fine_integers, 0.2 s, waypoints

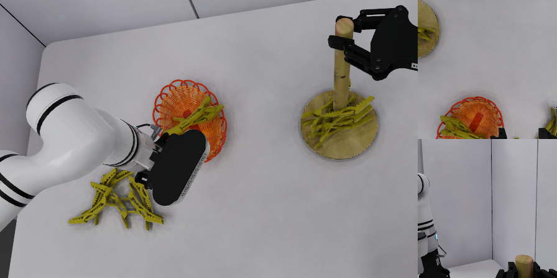R 467 -46 322, 39 91 -9, 92 -40 0, 22. L 366 231 128, 15 0 -99, -82 56 -12, 50. Camera 144 -12 863, 33 22 -92, 2 -97 -22
46656,-4636,32172,-15776,-10403,-14501,2151,36607,23115,12774,-14150,26582,-1083,5007

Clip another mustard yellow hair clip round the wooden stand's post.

46654,-4629,32174,-15790,-10398,-14514,0,35788,26045,12567,-12126,27400,-14,5060
